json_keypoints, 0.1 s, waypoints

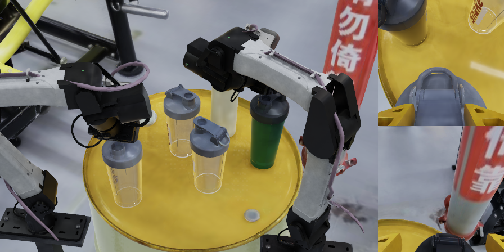R 279 -187 306, 75 -53 -40, -55 -83 7, 60. L 130 130 215, 57 -6 -82, -7 -100 3, 34. Camera -702 -127 1043, 72 9 -69, 12 -99 0
{"right": {"points": [189.9, -123.2, 354.0, 301.5, -153.9, 303.1, 257.5, -219.9, 308.6]}, "left": {"points": [61.8, 137.3, 312.6, 128.7, 103.2, 215.2, 132.2, 157.1, 213.8]}}

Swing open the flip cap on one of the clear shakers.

{"right": {"points": [189.9, -122.8, 353.8, 302.1, -152.8, 303.5, 257.8, -219.4, 308.3]}, "left": {"points": [71.0, 133.8, 313.6, 122.2, 107.7, 206.1, 126.3, 149.3, 206.1]}}
